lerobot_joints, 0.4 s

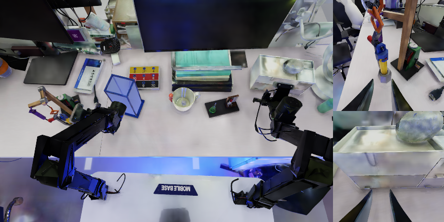R joints -17 101 40 39 -8 -2, 444 -410 66, 90 -12 -42, -14 -99 0, 27. L joints -10 94 47 -46 -74 -93, 264 414 109, 16 94 -31, 98 -18 -2, 28. Camera 7 5 866, 38 5 -92, 5 -100 -4
{"right_j1.pos": -16.9, "right_j2.pos": 101.3, "right_j3.pos": 39.8, "right_j4.pos": 38.9, "right_j5.pos": -8.4, "right_j6.pos": -2.3, "right_grip.pos": 31, "left_j1.pos": -9.6, "left_j2.pos": 93.7, "left_j3.pos": 46.9, "left_j4.pos": -46.0, "left_j5.pos": -74.1, "left_j6.pos": -93.5, "left_grip.pos": 32}

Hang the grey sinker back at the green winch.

{"right_j1.pos": -16.9, "right_j2.pos": 101.3, "right_j3.pos": 39.8, "right_j4.pos": 38.9, "right_j5.pos": -8.4, "right_j6.pos": -2.3, "right_grip.pos": 32, "left_j1.pos": 3.3, "left_j2.pos": 48.4, "left_j3.pos": 13.4, "left_j4.pos": 6.8, "left_j5.pos": -50.8, "left_j6.pos": -24.6, "left_grip.pos": 33}
